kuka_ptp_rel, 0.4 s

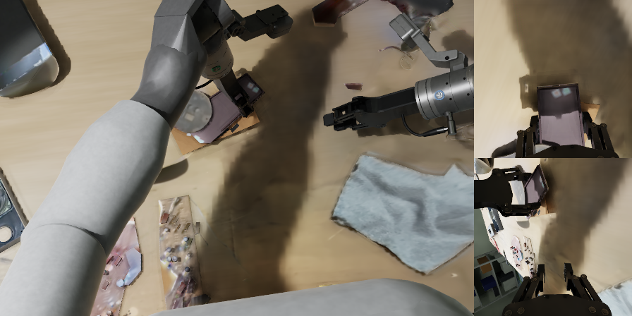R joints 41 56 -71 -76 113 54 14, 389 -170 100, 7 79 -61, -6 -61 -79, 26. L joints -51 -7 46 -35 26 59 -64, 479 -18 33, -4 -18 -98, -85 -50 13, 59. Camera 122 25 920, 27 -4 -96, -14 -99 0

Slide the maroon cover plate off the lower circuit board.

R: GRIP(25.9)
L: PTP_REL {A1 -0.05, A2 0.07, A3 0.12, A4 -0.14, A5 -0.05, A6 0.10, A7 -0.07}
L: GRIP(18.6)
